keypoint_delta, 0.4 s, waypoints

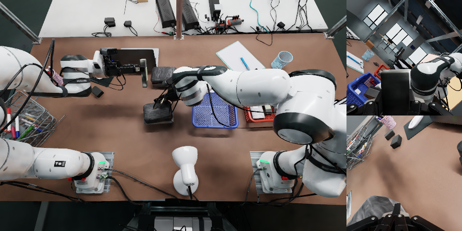R -122 816 374, -82 58 0, 42 58 70, 0. L -159 600 446, 100 0 -1, 0 -72 -70, 42. Camera 933, -2 95 32, 100 2 0

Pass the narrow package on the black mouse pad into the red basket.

R528483533495492503490487497 L500500500500528528500472472
